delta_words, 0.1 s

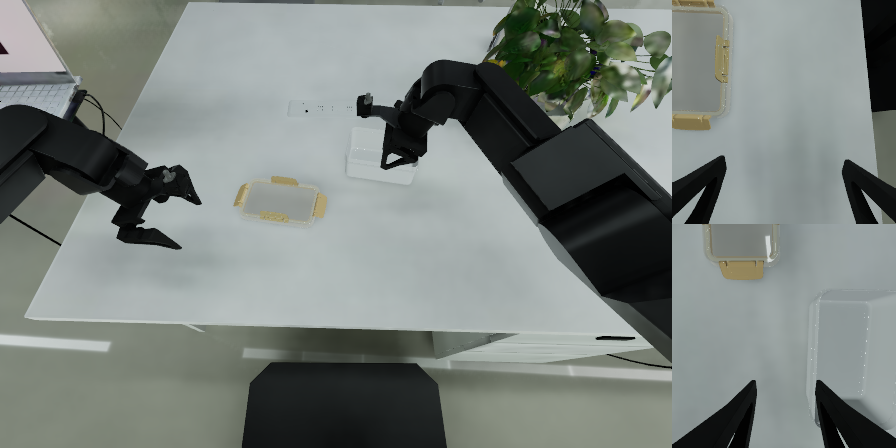R 104 457 412, -33 94 6, 16 -1 99, 45. L -269 464 263, 42 91 -7, -15 0 -99, 90. Base. Camera 593, 0 87 49, 100 0 0

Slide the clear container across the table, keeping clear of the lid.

R right 0 tipaway 0 close 1 L right 0 tipaway 0 open 1 B510499500
